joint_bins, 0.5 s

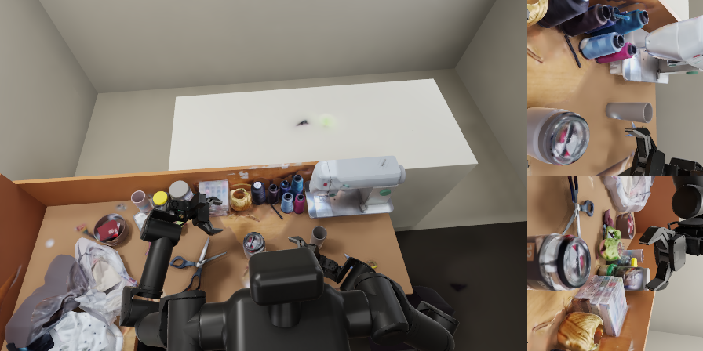R joints 17 -45 33 -121 -19 -1 14, 286 -27 154, 48 84 -25, 87 -50 0, 107. L joints -13 38 -9 -101 6 15 -83, 418 175 211, 2 -84 -54, -100 0 -3, 107. Camera -94 38 1325, 53 -2 -85, -8 -100 -2

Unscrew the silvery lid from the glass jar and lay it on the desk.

128 128 128 128 128 128 128 255 88 133 53 134 128 104 116 255
